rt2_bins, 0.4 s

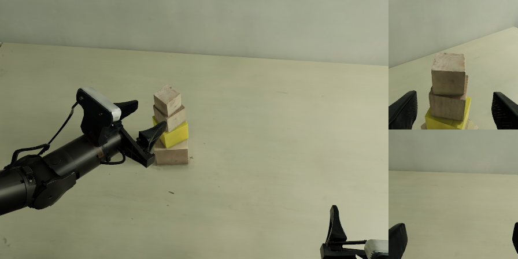R 179 -312 200, 98 -3 -22, -2 -100 8, 100. L 319 84 228, 80 -54 -28, -56 -83 0, 71. Camera -11 -45 702, 55 6 -83, 11 -99 0

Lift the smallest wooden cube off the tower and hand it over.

0 128 128 128 128 128 128 0 128 127 120 118 114 127 71
